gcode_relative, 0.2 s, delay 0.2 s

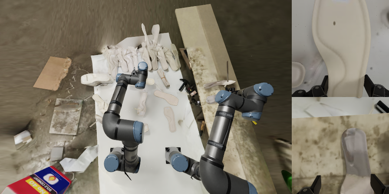R 447 -591 314, 0 -1 -100, 99 10 0, 87. L 690 17 65, -1 0 -100, 100 -3 -1, 66. Camera 286 -2 1215, 21 0 -98, 0 -100 0

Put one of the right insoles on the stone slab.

T1 G91 G1 X0.0 Y0.0 Z0.0 A0.0 B0.0 C0.0 S87.6
T2 G91 G1 X-0.7 Y1.3 Z14.6 A0.0 B0.0 C0.0 S26.4
